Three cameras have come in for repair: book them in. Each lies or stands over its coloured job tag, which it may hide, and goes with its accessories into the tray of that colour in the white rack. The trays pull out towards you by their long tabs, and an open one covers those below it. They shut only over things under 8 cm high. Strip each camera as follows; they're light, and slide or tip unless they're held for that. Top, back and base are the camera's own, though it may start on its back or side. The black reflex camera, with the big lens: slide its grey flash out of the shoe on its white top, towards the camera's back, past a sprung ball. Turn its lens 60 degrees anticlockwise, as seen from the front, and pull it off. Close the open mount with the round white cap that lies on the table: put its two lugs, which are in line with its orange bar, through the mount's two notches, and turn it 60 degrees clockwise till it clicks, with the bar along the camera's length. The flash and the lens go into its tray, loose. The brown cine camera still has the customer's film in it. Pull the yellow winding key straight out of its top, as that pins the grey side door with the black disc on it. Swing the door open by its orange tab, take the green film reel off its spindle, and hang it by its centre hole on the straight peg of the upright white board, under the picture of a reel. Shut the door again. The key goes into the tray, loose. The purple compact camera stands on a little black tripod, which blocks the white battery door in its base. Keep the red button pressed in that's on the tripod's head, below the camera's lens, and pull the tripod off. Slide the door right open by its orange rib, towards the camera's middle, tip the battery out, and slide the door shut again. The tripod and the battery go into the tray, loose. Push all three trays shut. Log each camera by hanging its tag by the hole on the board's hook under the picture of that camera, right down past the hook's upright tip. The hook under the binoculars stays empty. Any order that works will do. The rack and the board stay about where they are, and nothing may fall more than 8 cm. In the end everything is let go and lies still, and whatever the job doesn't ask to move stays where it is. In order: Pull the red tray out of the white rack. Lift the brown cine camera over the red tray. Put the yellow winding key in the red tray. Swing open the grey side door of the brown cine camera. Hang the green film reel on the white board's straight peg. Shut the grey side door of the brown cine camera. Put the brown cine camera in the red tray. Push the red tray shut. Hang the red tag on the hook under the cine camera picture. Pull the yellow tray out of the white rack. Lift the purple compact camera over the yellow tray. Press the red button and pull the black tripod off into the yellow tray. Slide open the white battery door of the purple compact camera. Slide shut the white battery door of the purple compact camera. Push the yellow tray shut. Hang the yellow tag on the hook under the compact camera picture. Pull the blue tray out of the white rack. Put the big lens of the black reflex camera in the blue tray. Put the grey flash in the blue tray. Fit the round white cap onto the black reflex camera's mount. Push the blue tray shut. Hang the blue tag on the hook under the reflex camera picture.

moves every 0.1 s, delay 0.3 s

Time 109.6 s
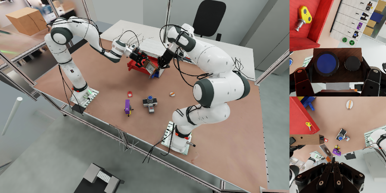C553 R523668436450584480556514419000e577599332 L507686476586540467548415521073e359602460

R466487512
R462484522
R460483530
R463488540
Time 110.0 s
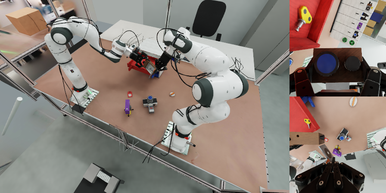C553 R518672437450584480558515420000e576599334 L507686476586540467548415521073e359602460

R467492546
R475499551497501499500
R481503553497501499500
R487503541497501499500
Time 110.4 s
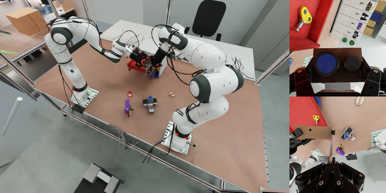C553 R507668445450584481559517421000e573599343 L507686477586540467548415521073e359602460

R493505537
R499505531
R503505528
R506504523
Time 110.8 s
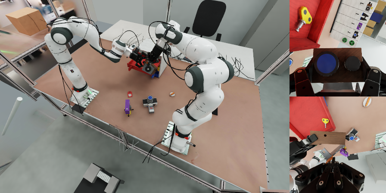C553 R504670456449584479559516421000e571600355 L507686477586540467548415521073e359602460

R508504519
R509504516
R508503512
R508503510
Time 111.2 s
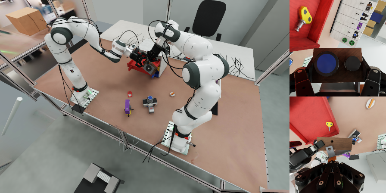C553 R503672463449583479558516420000e570601362 L507686477586540467548415521073e359602460

R509503510
R509504510
R511505510
R511506510
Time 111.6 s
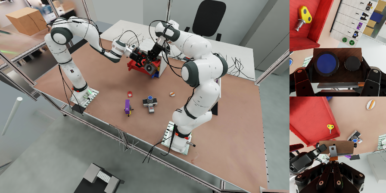C553 R504673466448583479557515419000e570602364 L507686476586539467548415521073e359602460

R511505508
R509504506
R507502504500499497500
R507502504500499497500
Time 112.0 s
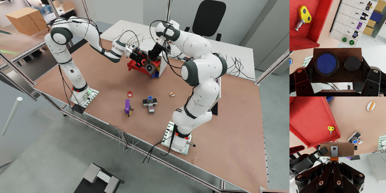C553 R506674468448583479557516419000e570602366 L507686476586539467547415521073e359602460

R507502504500499497500
R507502504500499497500
R507502504
R507503504
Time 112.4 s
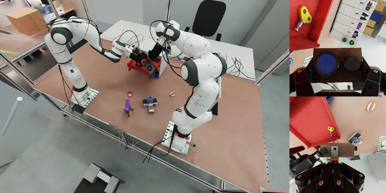C553 R506674468448583479557516419000e570602367 L507686476586539467547415521073e359602460

R506503503
R505503502
R504502502
R503502501 L499501498
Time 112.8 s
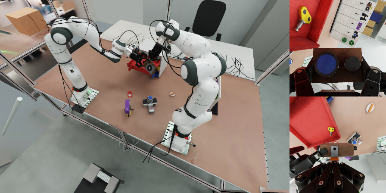C553 R506674469449583478558515420000e570603367 L507686477586539467547415521073e359602460

R502501501 L499501498
L499501498
L499501498
L499501498
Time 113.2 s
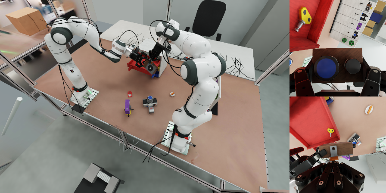C553 R507674469451584478559514420000e570603368 L507686477586539467547415521074e359602460

L499501498
R498499499 L499500498
R497499499
R497499499
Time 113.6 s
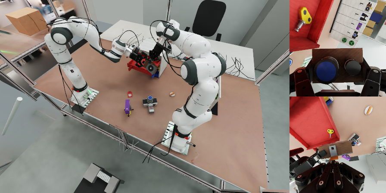C553 R508675469451584479559514420000e570603368 L507686477586539467547415521074e359602460

R497499499
R497499499
R498499500
R498499500
hold
R500495499503495502500
R501492497506489503500
R503488496509484505500
R504485495510480506500
R507478495507485504500
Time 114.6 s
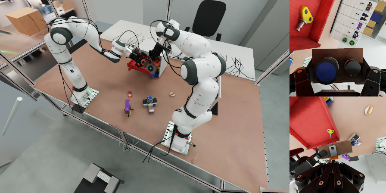C553 R508675469451584478560515421000e570603368 L506686476586540467548415521074e358602459

R510473495504490503500 L501501504
R513470494502494502500 L500502506
R514468493501495501500 L500502507
R510474491504491500514 L500503507
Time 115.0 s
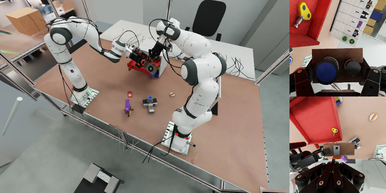C553 R508671469451584479569523431000e570603367 L507685475585539466547414521074e358601459

R506480490507487499508 L500503507
R500485490511482497521 L500503506
R496488490513479496508 L500502505
R489489492514477495524 L501502504
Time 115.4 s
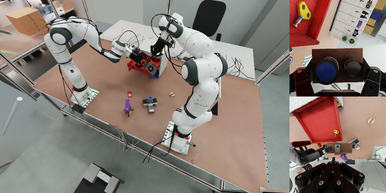C553 R512663471451586482571527435013e570602366 L507685475586539466547414521074e358601459

R485490496516476495513 L501502502
R482492499516475494524 L500502502497501504490
R481494501515475494513 L500501502493502508490
R480496503514475493524 L497499504487502513490
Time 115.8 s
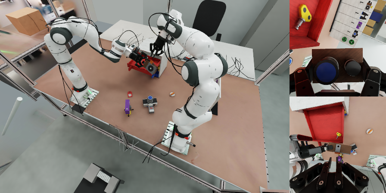C553 R512661472458590486582531451026e570602365 L506686476586539466547414521074e358601459

R479497505514475493513 L496494507482502515490
R478500508513475492524 L494490512480502517490
R477502509512474492513 L492488515480503518490
R476504510511474491524 L490486518480503518490
